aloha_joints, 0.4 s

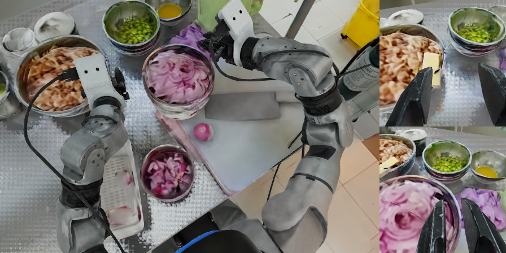R joints -45 -73 -9 -2 76 65 5, 380 -244 207, 89 26 -38, 29 -96 0, 15. L joints -83 19 -29 17 -75 55 45, 449 -32 174, 88 -31 -37, -33 -94 0, 42. Camera 103 -11 618, 30 -21 -93, -57 -82 0
[-1.456, 0.336, -0.500, 0.292, -1.314, 0.952, 0.789, 0.51, -0.782, -1.281, -0.157, -0.029, 1.321, 1.135, 0.088, 0.18]

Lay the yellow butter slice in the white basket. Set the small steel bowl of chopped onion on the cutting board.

[-1.257, 0.424, -0.606, 0.282, -1.081, 0.682, 0.531, 0.55, -0.508, -1.308, -0.348, -0.215, 1.338, 1.080, 0.262, 0.34]
